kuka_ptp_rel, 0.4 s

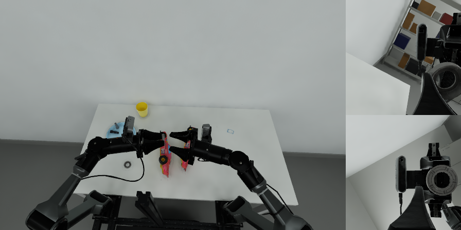R joints 37 57 -59 67 39 48, 158 -24 436, 29 95 -13, -45 2 -89, 55. L joints -22 60 -55 -94 58 65, 168 25 431, 18 -98 1, -88 -15 45, 37. Camera -134 -39 1023, 57 3 -82, 5 -100 -1

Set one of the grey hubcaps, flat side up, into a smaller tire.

R: PTP_REL {A1 0.03, A2 -0.07, A3 0.15, A4 0.06, A5 -0.08, A6 -0.08}
L: PTP_REL {A1 0.00, A2 0.00, A3 0.00, A4 0.09, A5 -0.02, A6 -0.05}
L: GRIP(25.5)
